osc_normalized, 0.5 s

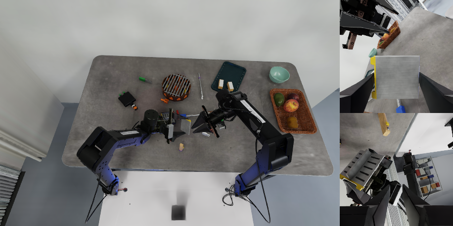R 225 -73 212, -30 82 -49, -95 -21 24, 20. L 273 -37 148, 18 -95 -25, -68 6 -73, 69. Camera -126 47 979, 49 -1 -87, 1 -100 2

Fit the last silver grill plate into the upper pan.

[0.000, 0.000, 0.000, 0.000, 0.000, 0.000, 0.57, -0.192, 0.029, 0.184, -0.232, -0.428, -0.221, 0.35]
